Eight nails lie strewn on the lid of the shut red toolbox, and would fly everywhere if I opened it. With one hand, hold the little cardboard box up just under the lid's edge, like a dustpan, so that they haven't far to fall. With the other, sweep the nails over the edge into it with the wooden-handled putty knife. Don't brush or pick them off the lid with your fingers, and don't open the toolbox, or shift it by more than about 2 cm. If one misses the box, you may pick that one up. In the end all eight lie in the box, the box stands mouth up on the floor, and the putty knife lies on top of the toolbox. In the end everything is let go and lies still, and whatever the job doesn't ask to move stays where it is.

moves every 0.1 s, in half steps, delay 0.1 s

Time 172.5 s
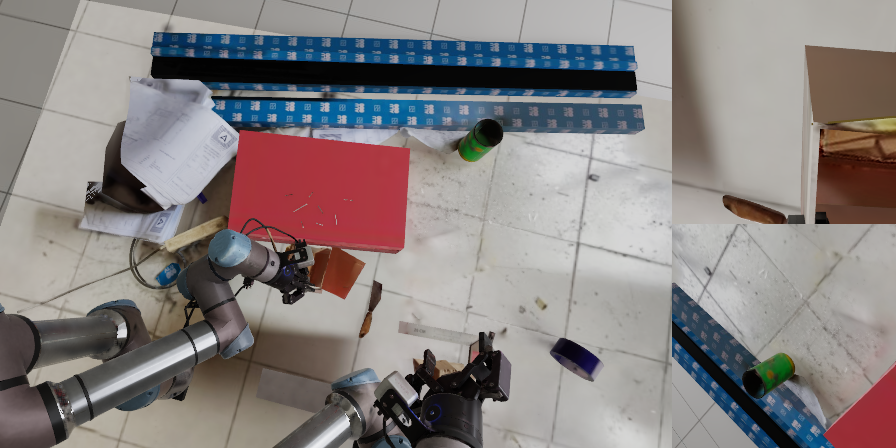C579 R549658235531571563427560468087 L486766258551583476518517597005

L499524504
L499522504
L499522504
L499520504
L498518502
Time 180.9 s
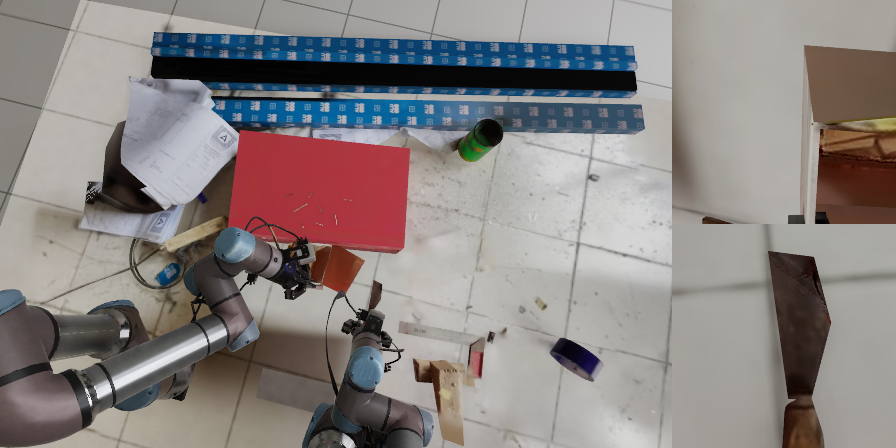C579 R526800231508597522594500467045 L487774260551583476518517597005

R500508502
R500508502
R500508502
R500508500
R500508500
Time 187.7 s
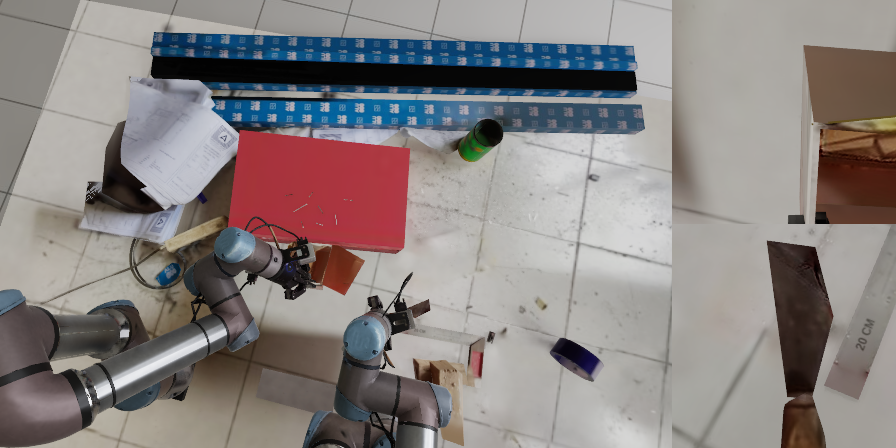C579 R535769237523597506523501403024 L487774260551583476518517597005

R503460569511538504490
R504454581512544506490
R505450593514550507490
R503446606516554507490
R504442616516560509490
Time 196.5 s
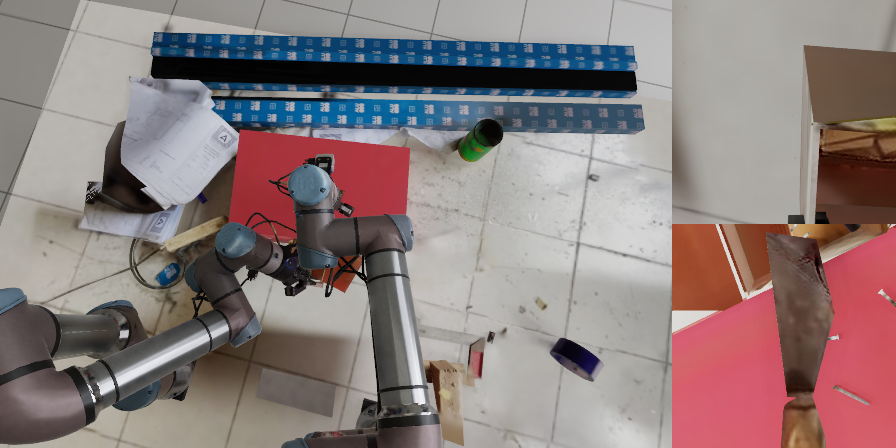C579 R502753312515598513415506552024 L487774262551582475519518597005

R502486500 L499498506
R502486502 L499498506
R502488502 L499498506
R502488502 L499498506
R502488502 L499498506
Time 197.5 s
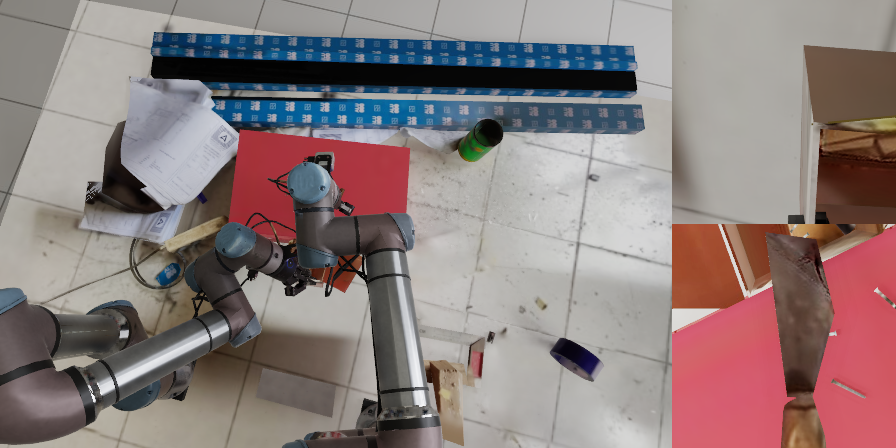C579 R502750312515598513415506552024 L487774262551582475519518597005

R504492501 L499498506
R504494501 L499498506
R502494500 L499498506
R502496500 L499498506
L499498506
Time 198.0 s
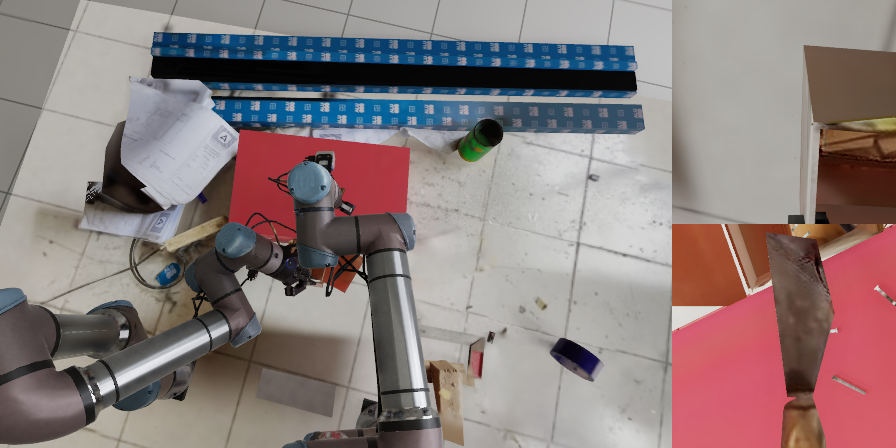C579 R502749313515598513415506552024 L487774262551582475519518597005

L499498506
L499498506
L499498506
L499498506
L499498506
L499498506
L499498506
R497502505498498502490 L499498506
R487500517498490502490 L499498506
R475498536497478503490 L499498506
R462496560497462503490 L499498506
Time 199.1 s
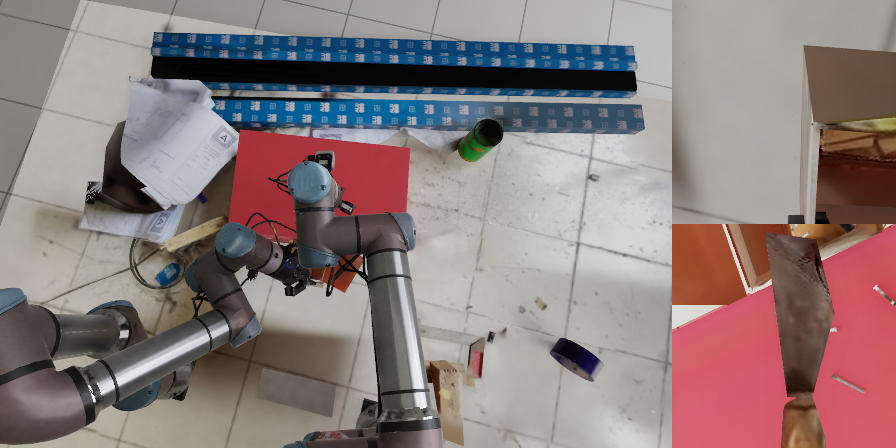C579 R502749313515598514414506551024 L487774262551582475519518597005

R445496582497446503490 L499498506
R428496600497432503490 L499498506
R415498613497420503490 L499498506
R404502622498412502490 L499498506
R397506626500406502490 L499498506
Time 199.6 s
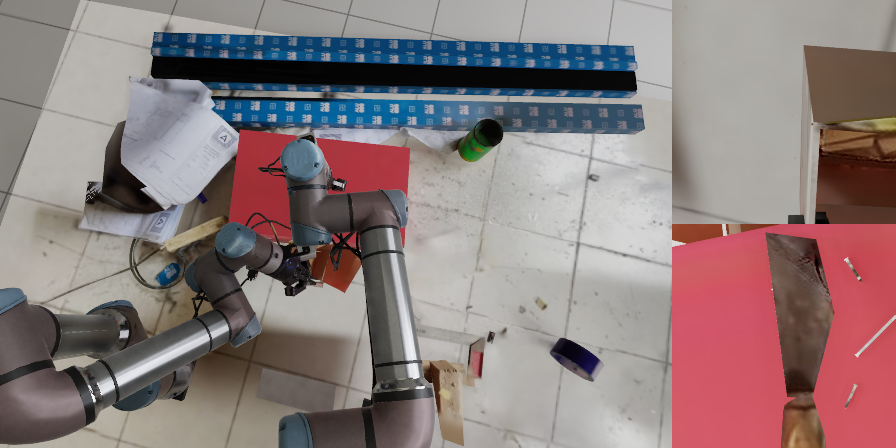C579 R494748326509598515403505524024 L487774262551582475519518597005

R393510625500404502490 L499498506
R392514621502404502490 L499498506
R394516612502408502490 L499498506
R399518599504414501490 L499498506
R410518584504424501490 L499498506
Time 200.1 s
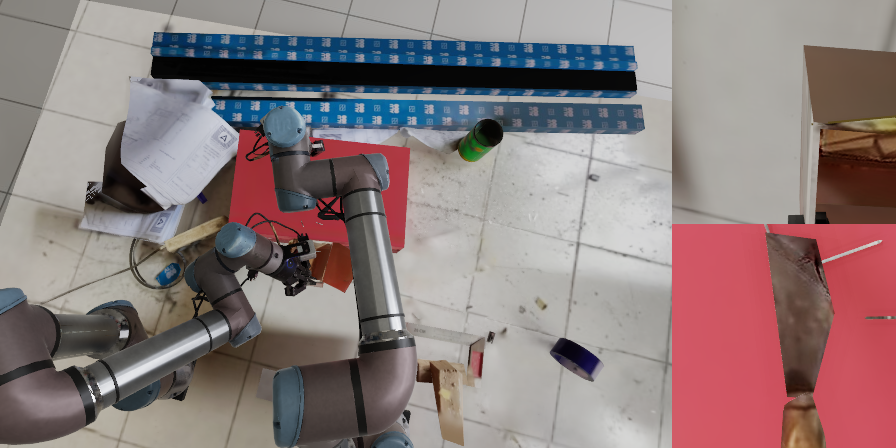C579 R478749344500598518403504475024 L487774262551582475519518597005

R425516566504438499490 L499498506
R443514548502454500490 L499498506
R461510529502470500490 L499498506
R477506517500482500490 L499498506
R488504509500490500490 L499498506
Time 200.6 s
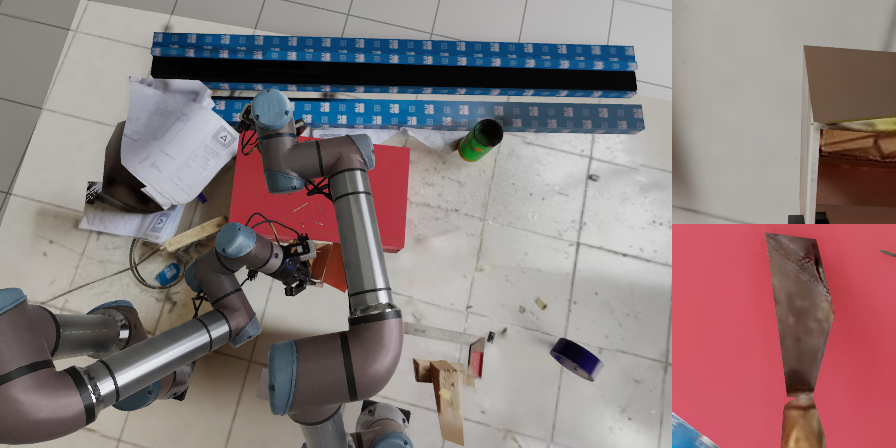C579 R469751353495598519414505449024 L487774262551582475519518597005

R493504504 L499498506
R496502501 L499498506
R496502501 L499498506
L499498506
L499498506
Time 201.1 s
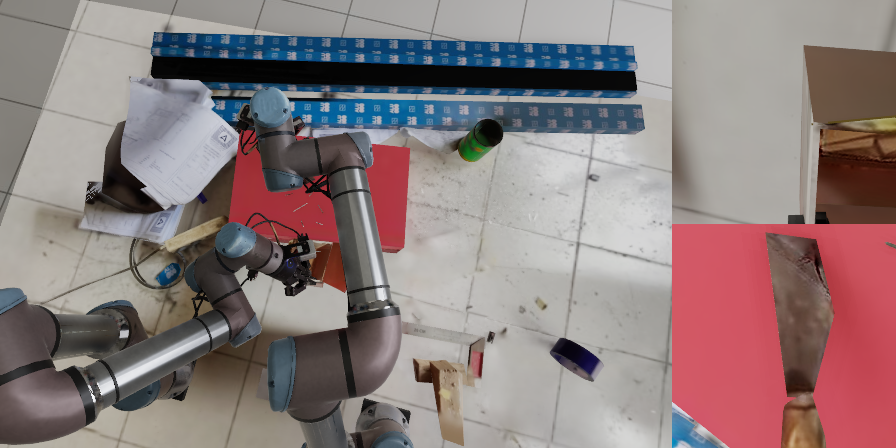C579 R467751354494598519417505445024 L487774262551582475519518597005

L499498506
L499498506
L499498506
L499498506
L499498506
L499498506
R504508491 L499498506
R509516484 L499498506
R513524475 L499498506
R512516479 L499498506
R519510475502506500490 L499498506
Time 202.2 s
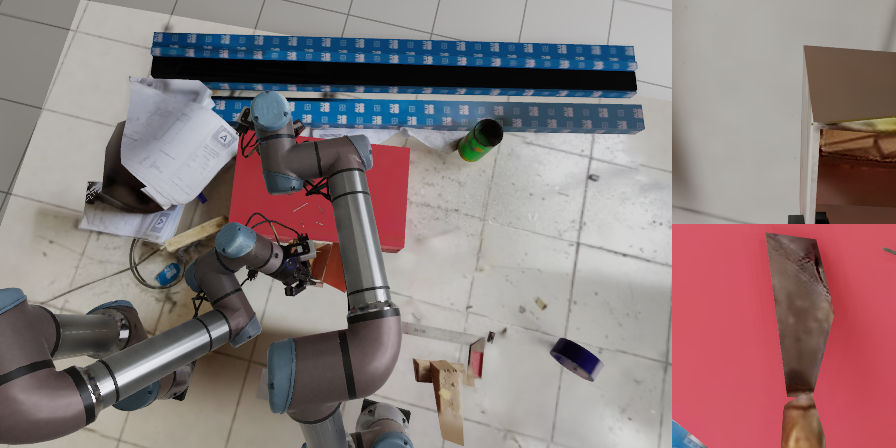C579 R467753353494598518417505445024 L487774262551582475519518597005

R525504474502510500490 L499498506
R530500471502514500490 L499498506
R536498469500518500490 L499498506
R538498467500518500490 L499498506
R538498467500518500490 L499498506
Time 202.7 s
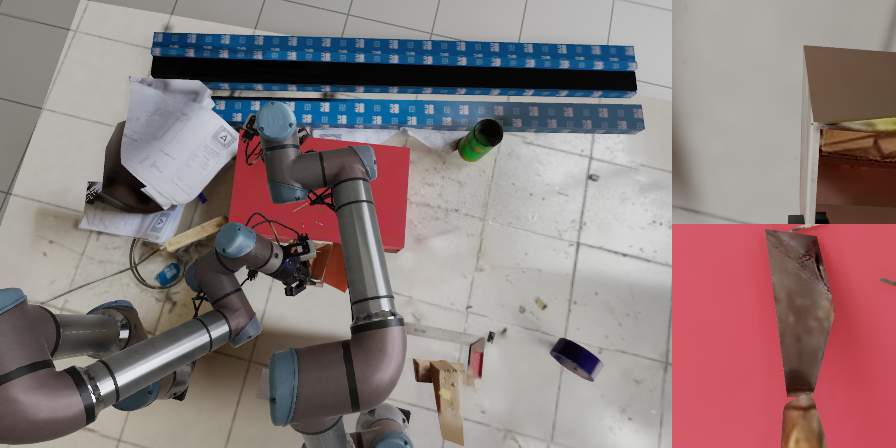C579 R470755349495598519415505448024 L487774262551582475519518597005

R538498467500520500490 L499498506
R538496467502520500490 L499498506
R537496465502522500490 L499498506
R537496465502522500490 L499498506
R537496465500524500490 L499498506
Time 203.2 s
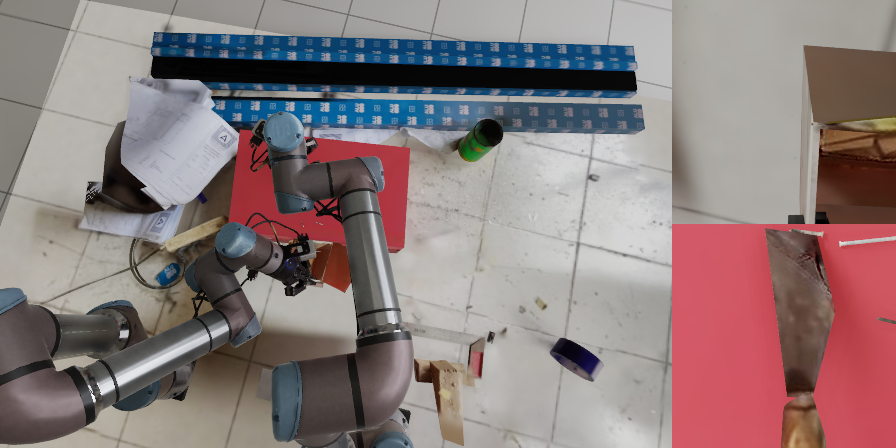C579 R476755344497598519409505458024 L487774262551582475519518597005

R536498467500522500490 L499498506
R533498466500522500490 L499498506
R533498466500522500490 L499498506
R531496466502522500490 L499498506
R533496464502522500490 L499498506
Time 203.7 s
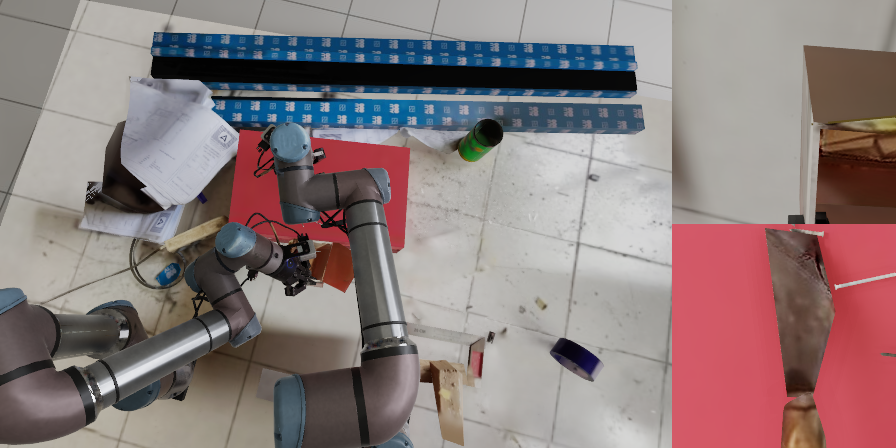C579 R481755338499598519405505469024 L487774262551582475519518597005

R533496464502524500490 L499498506
R531498464502524500490 L499498506
R531498464500524500490 L499498506
R530498462500524500490 L499498506
R529498463500524500490 L499498506
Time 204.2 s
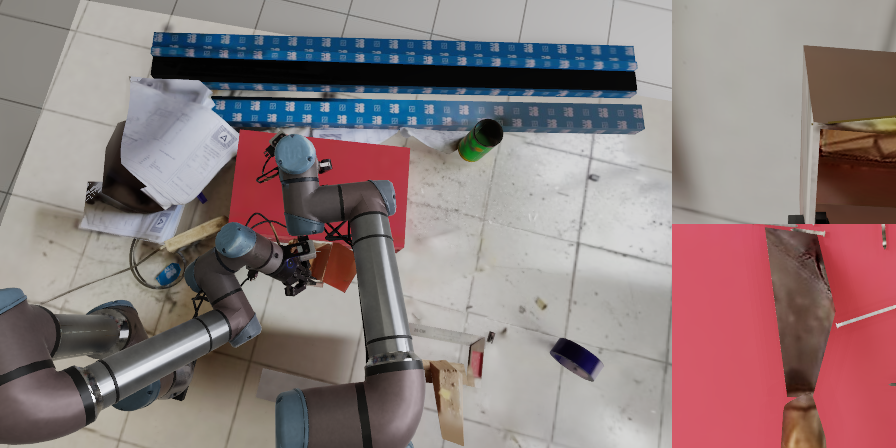C579 R485755333501598520402505481024 L487774262551582475519518597005

R528498461500524500490 L499498506
R528498461500526500490 L499498506
R527498463502524500490 L499498506
R522498462502522500490 L499498506
R518496463502520500490 L499498506
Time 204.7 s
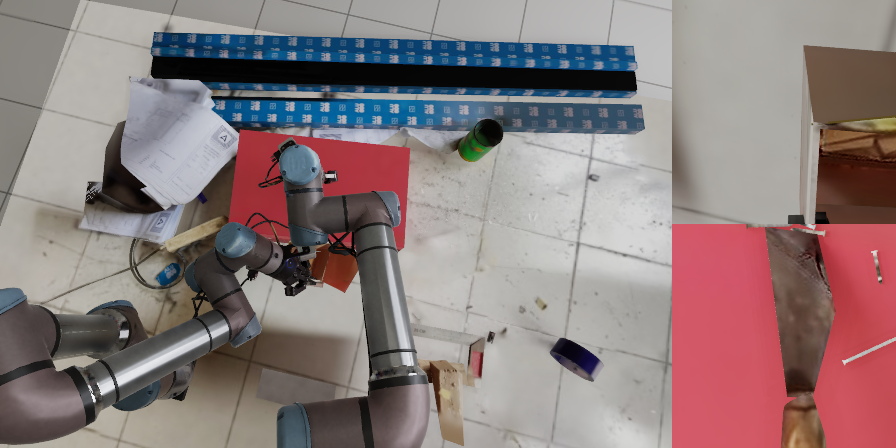C579 R489756327504598519400505493024 L487774262551582475519518597005

R516496464500518500490 L499498506
R512496464500516500490 L499498506
R511498467500514500490 L499498506
R512498471500512500490 L499498506
R510498473502510500490 L499498506
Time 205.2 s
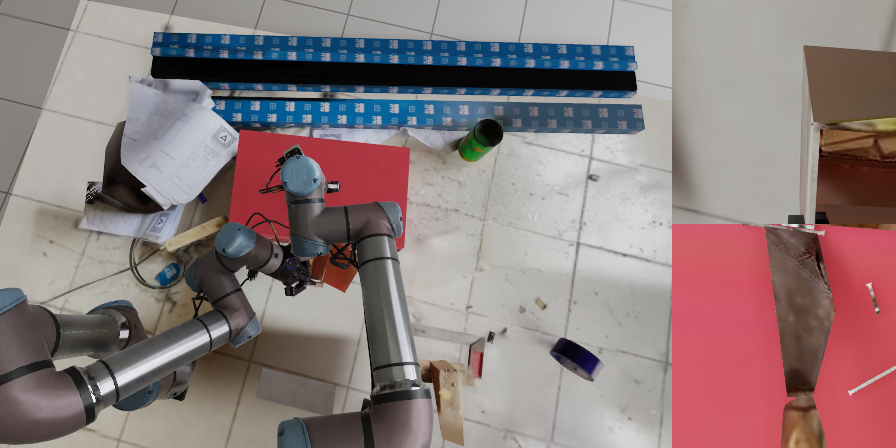C579 R490756322505598519400505502024 L487774262551582475519518597005

R509498475502510500490 L499498506
R508498480502508500490 L499498506
R507490484 L499498506
R503484487 L499498506
R503472493 L499498506
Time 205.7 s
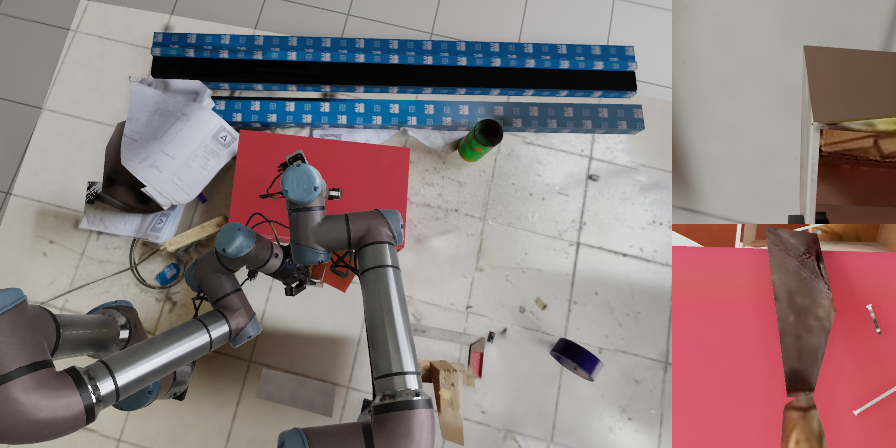C579 R491755318506598519400505507024 L487774262551582475519518597005

R503462497 L499498506
R502464500 L499498506
R502470502 L499498506
R502480502 L499498506
R502488502 L499498506
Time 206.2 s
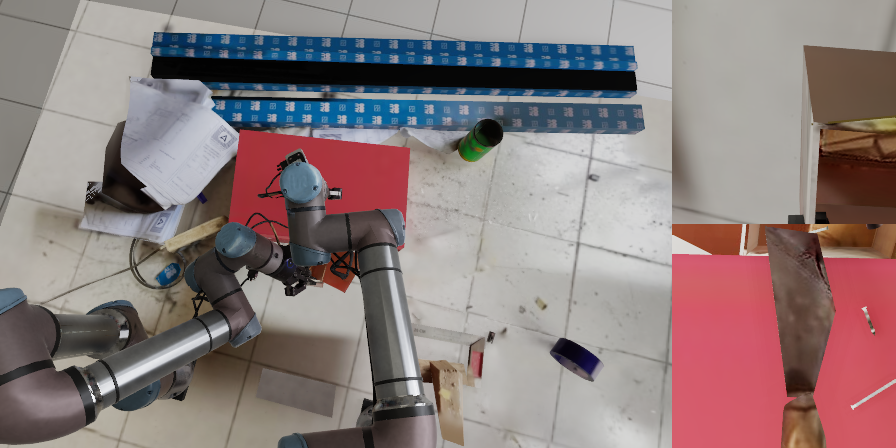C579 R492752318506598519400505508024 L487774262551582475519518597005

R502492502 L499498506
R502494500 L499498506
L499498506
L499498506
L499498506
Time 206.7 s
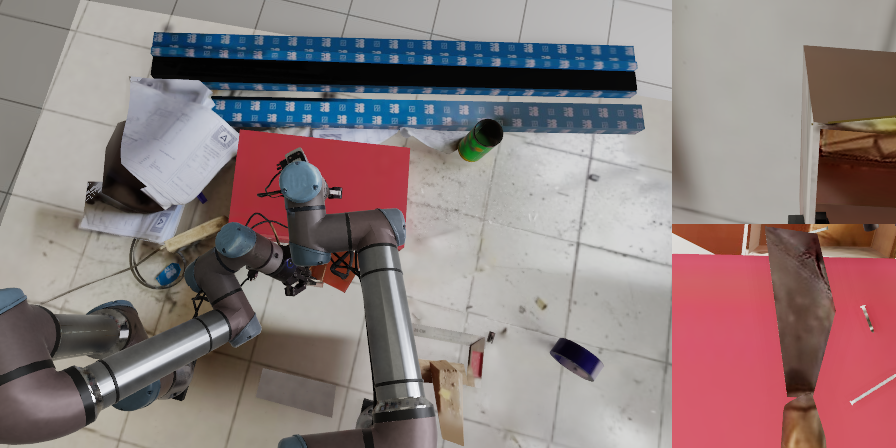C579 R492750318507598519400505508024 L487774262551582475519518597005

L499498506
L499498506
L499498506
L499498506
L499498506
L499498506
L499498506
R490500510500496500490 L499498506
R468496538500484500490 L499498506
R433492575500466500490 L499498506
R392492612500446502490 L499498506
R353494642502428502490 L499498506
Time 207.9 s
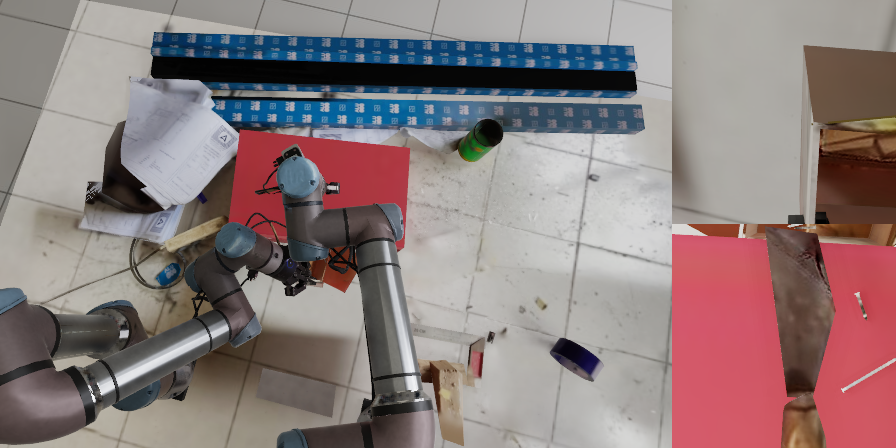C579 R489750322505598520400505502024 L487774262551582475519518597005

R324498656503416503490 L499498506
R307506654505410503490 L499498506
R308514640507412503490 L499498506
R325518615506422501490 L499500506
R361518583506440501490 L499498506
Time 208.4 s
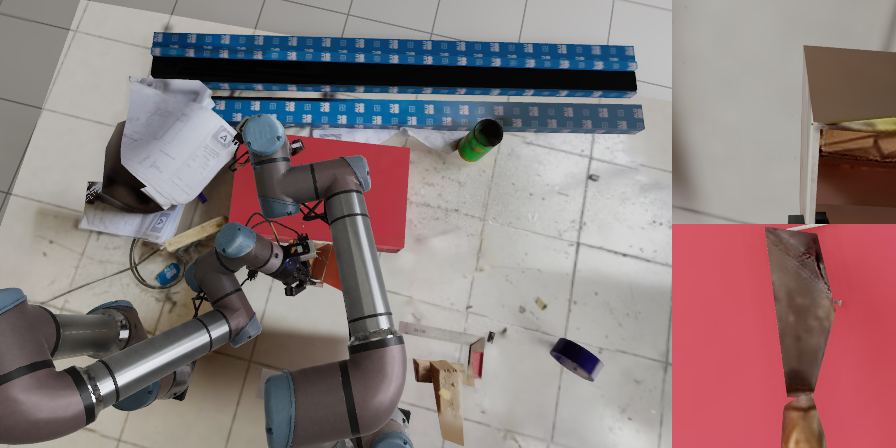C579 R464749344495597522408504461024 L487774262551582475519518597005

R405514552504460499490 L499498506
R443510527502476500490 L499498506
R468506513500488500490 L499498506
R483504506 L499498506
R490502502 L499498506
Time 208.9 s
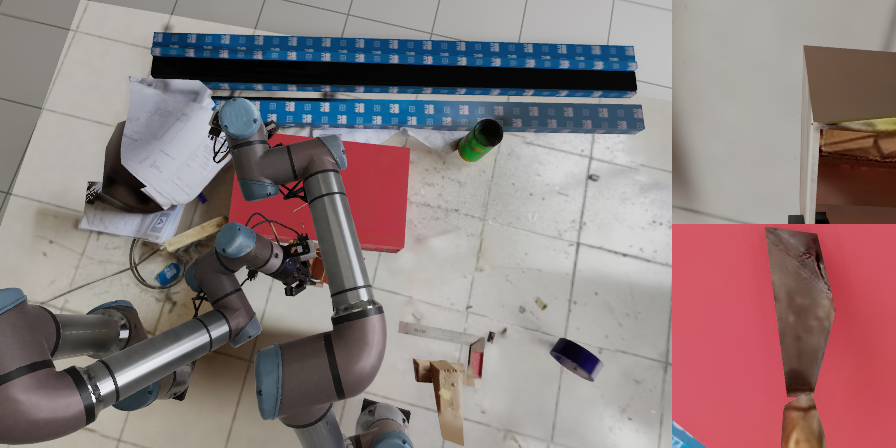C579 R450751352491597523418506443024 L487774262551582475519518597005

R494502501 L499498506
R496502501 L499498506
L499498506
L499498506
L499498506
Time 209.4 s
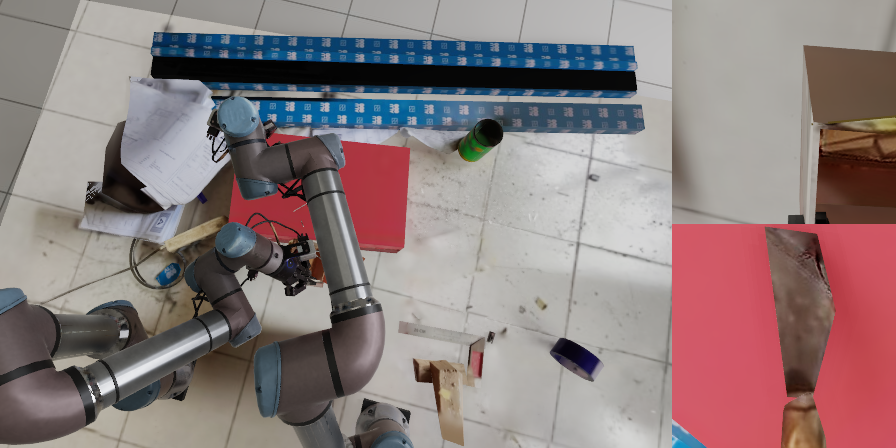C579 R449752353490597522419505442024 L487774262551582475519518597005

L499498506
L499498506
L499498506
L499498506
R506508490 L499498506
R511516483 L499498506
R513522477 L499500506
R520514471502502500490 L499498506
R526510468502506500490 L499498506
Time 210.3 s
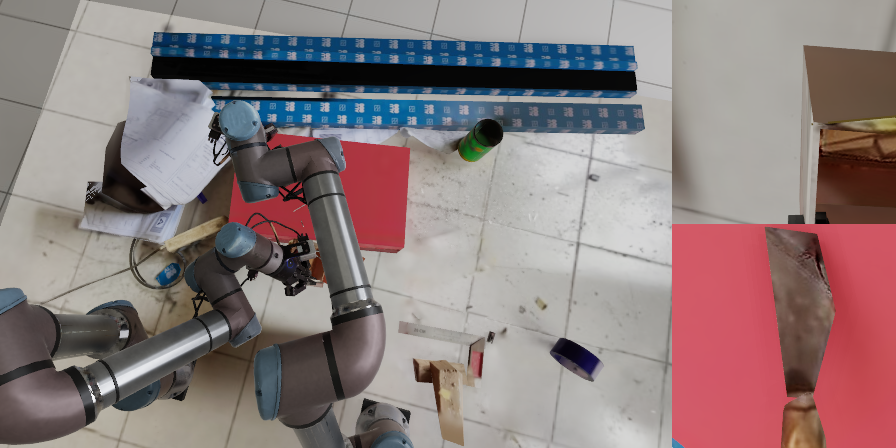C579 R450754351490597522419505442024 L487774262551582475519518597005

R529504465502508500490 L499498506
R533500464500510500490 L499498506
R533498464500510500490 L499498506
R531498466500510500490 L499498506
R531496464500510500490 L499498506
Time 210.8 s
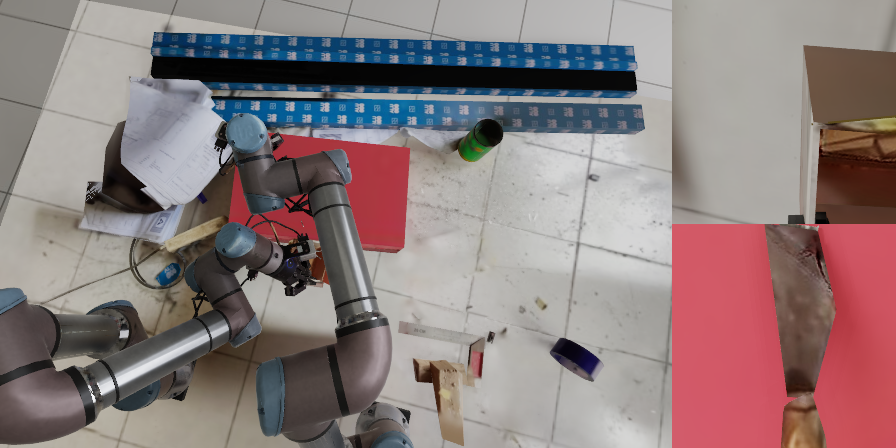C579 R454755346491597522416505445024 L487774262551582475519518597005

R531496464502510500490 L499500506
R530496462502510500490 L499498506
R532496462502512500490 L499498506
R532496462500512500490 L499498506
R527496467500510500490 L499498506
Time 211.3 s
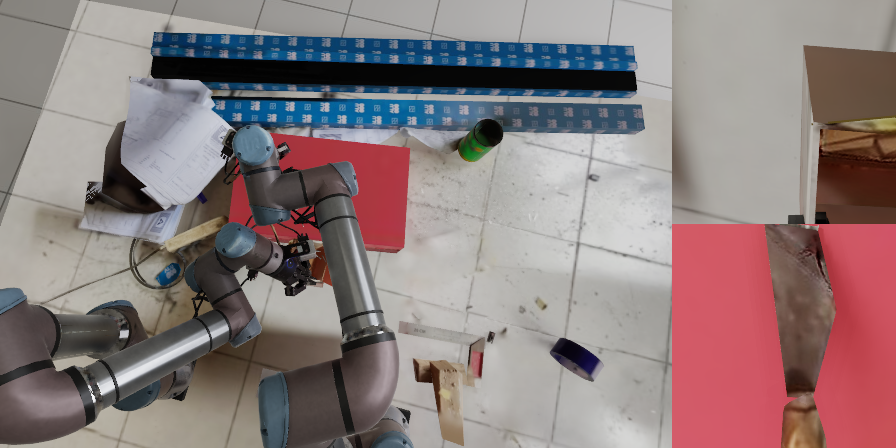C579 R458755340493597523414505450024 L487774262551582475519518597005

R527496467500510500490 L499498506
R527498465500512500490 L499498506
R529498463502512500490 L499498506
R530498462502514500490 L499498506
R530496460502514500490 L499498506
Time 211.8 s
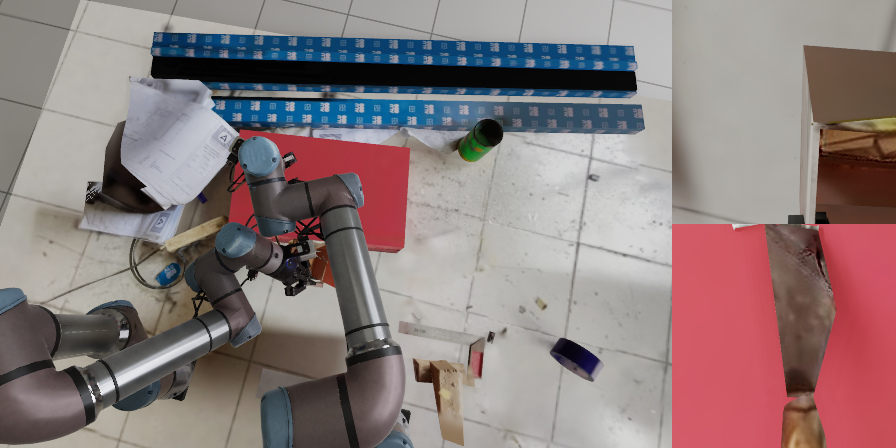C579 R462755335494597523411505455024 L487774262551582475519518597005

R526496468500512500490 L499498506
R526496468500512500490 L499498506
R525498466500512500490 L499500506
R527498463500512500490 L499500506
R528498461502514500490 L499498506
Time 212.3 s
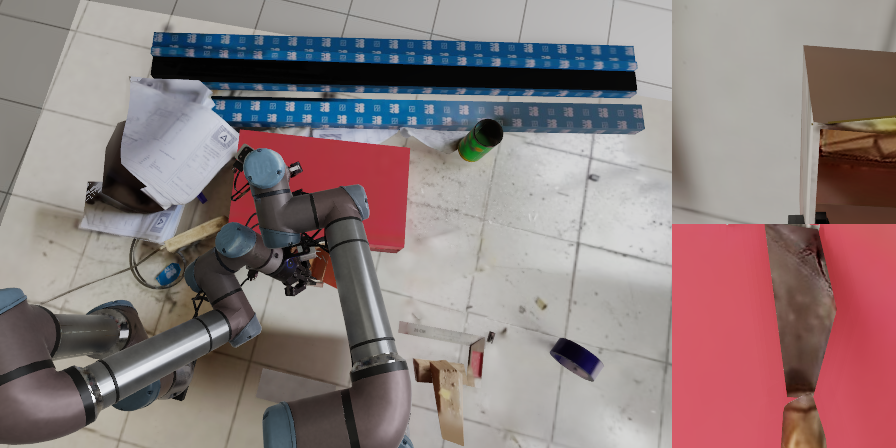C579 R466755329495597524408505461024 L487774262551582475519518597005

R528498461502514500490 L499498506
R522496468502512500490 L499498506
R520496469500510500490 L499498506
R518496469500508500490 L499498506
R516498470500506500490 L499498506
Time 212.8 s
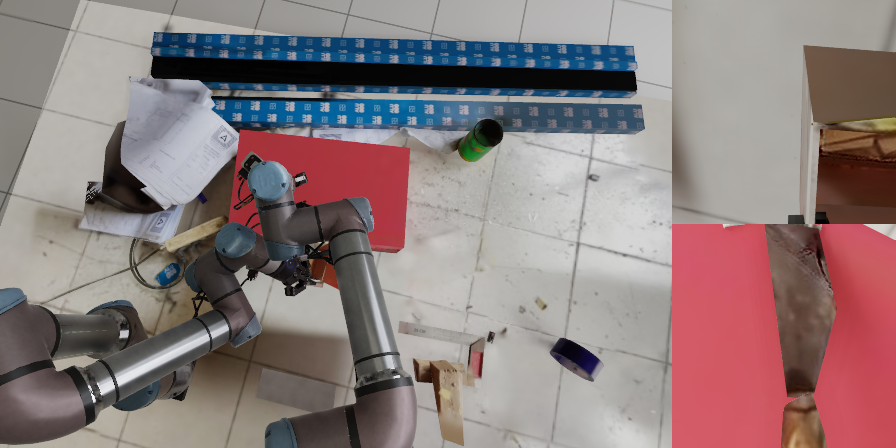C579 R469756324497597524406505467024 L487774262551582475519518597005

R516498470500506500490 L499498506
R514498470 L499498506
R512498473502506500490 L499498506
R511496475 L499498506
R512496479 L499500506
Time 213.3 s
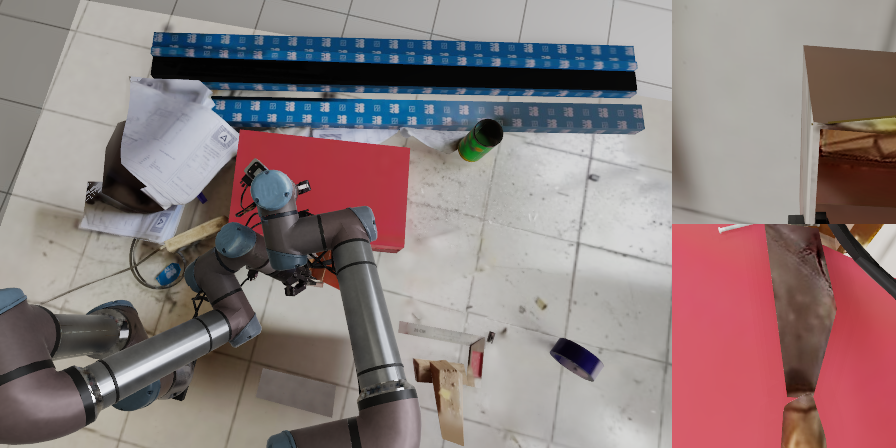C579 R471756319497597524405505469024 L487774262551582475519518597005

R508496482500504500490 L499498506
R507490486 L499498506
R506482488 L499498506
R505472495 L499498506
R504462499 L499498506
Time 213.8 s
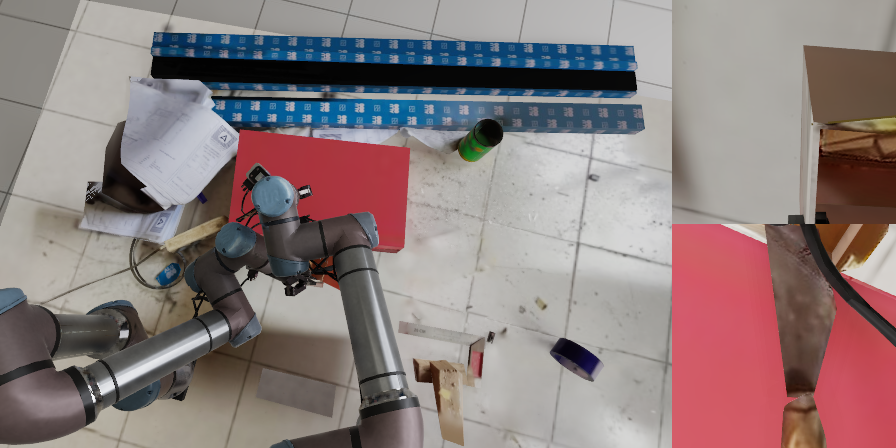C579 R472755316498597524404505471024 L487774262551582475519518597005

R502464502 L499498506
R503470503 L499498506
R503480503 L499500506
R502488502 L499500506
R502492502 L499498506
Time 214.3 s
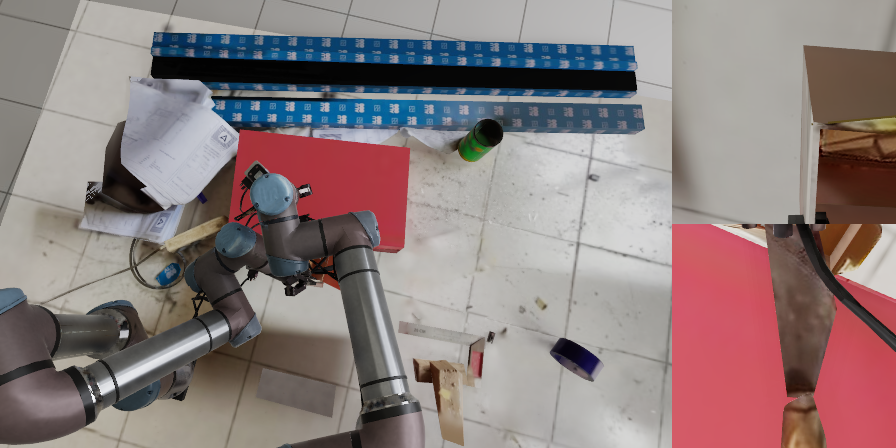C579 R472751316498597524404505471024 L487774262551582475519518597005

R500494502 L499498506
R500496502 L499498506
L499498506
L499498506
L499498506
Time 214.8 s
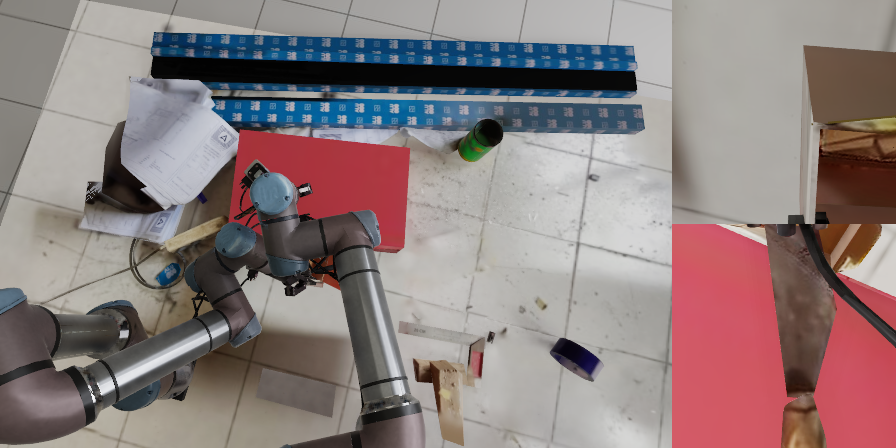C579 R472750316498597524404505471024 L487774262551582475519518597005

L499500506
L499500506
L499498506
L499498506
R518506508496504501490 L499498506
R566518530486518501490 L499498506
R635534556472536502490 L499498506
R701548572458552503490 L499498506
R746554574448562506490 L499500506
R701544555458552505490 L499500506
R696540540459550507490 L499498506
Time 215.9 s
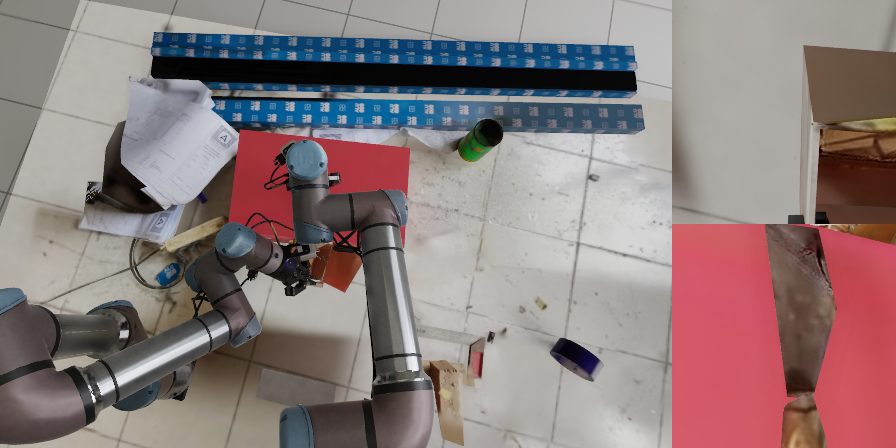C579 R489754323500599512401502486024 L487774262551582475519518597005

R653530525468540505490 L499498506
R610520514477528505490 L499498506
R570514509484518504490 L499498506
R538508504492510502490 L499498506
R517506502496504501490 L499498506
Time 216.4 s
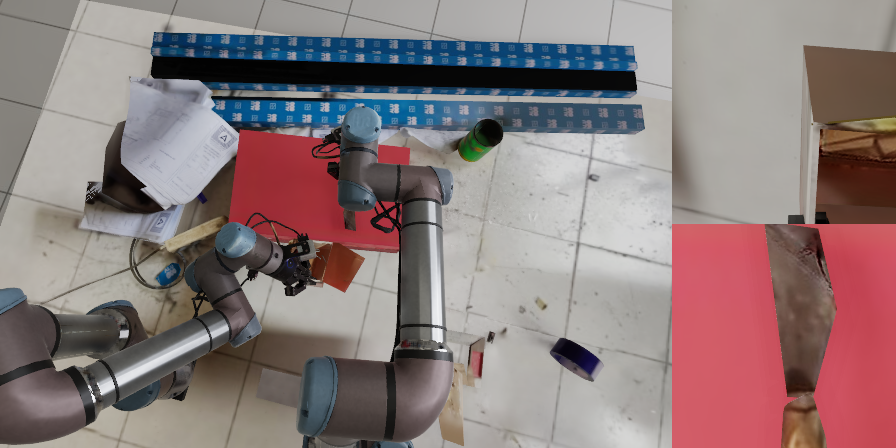C579 R514759329498600495400499508024 L487774262551582475519518597005

R506504501 L499500506
L499500506
L499498506
L499498506
L499498506
L499498506
L499498506
L499498506
L499498506
L499500506
R500504500 L499504496508500500495
R500508500 L499510486512500499495
R500512500 L497512478516500498495
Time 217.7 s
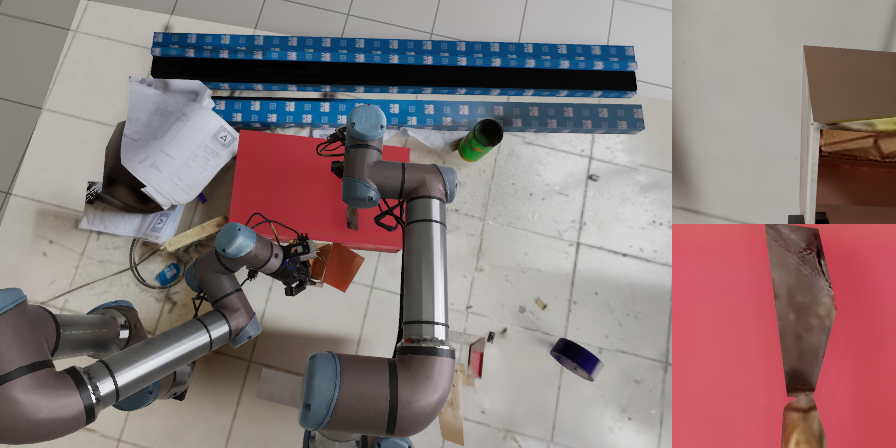C579 R516759329498600493401499510024 L487774262551583476519517597005

R500514500 L497520470516500498495
R500514500 L497526468516500498495
R500516500 L497530470516500498495
R500514500 L496532472516500498495
R500514498 L497532476514500497495
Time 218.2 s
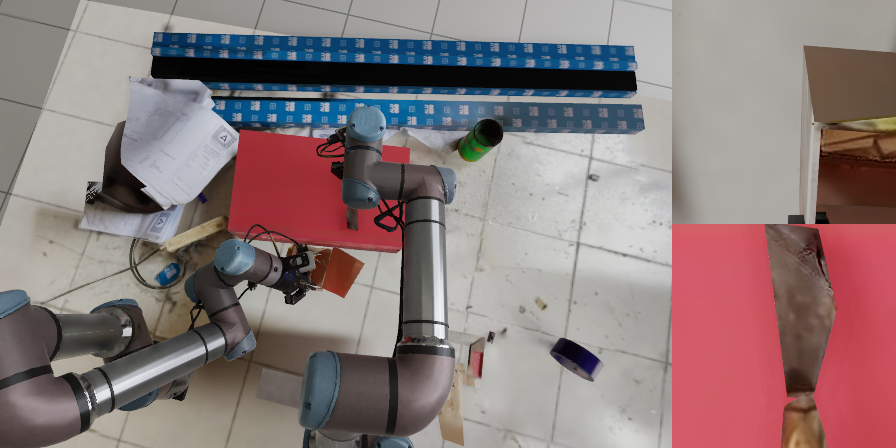C579 R516761329498600493401498510024 L486778258551584483519509598005

R500512498 L498532480512500497495
R500512498 L498532482510500498495
R500512500 L496532484508500500495
R500510500 L497530486508500500495
R500510500 L497528488508500500495
